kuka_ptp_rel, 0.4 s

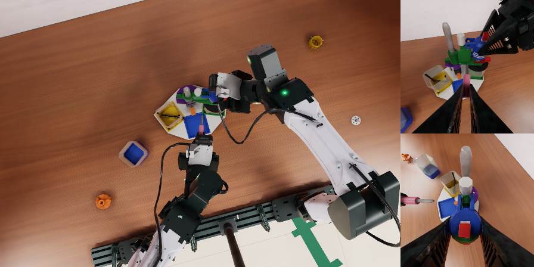R joints 12 102 74 -35 -38 -49, 384 -62 149, 24 66 -71, 94 -33 1, 44. L joints -51 76 35 5 -27 -18, 285 13 152, 81 -30 -50, -33 -94 2, 12. Camera 263 22 888, 4 -1 -100, -26 -97 0

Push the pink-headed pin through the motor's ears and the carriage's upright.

R: PTP_REL {A1 0.19, A2 0.01, A3 0.23, A4 0.01, A5 -0.01, A6 0.01}
R: GRIP(33.4)
L: GRIP(0.0)
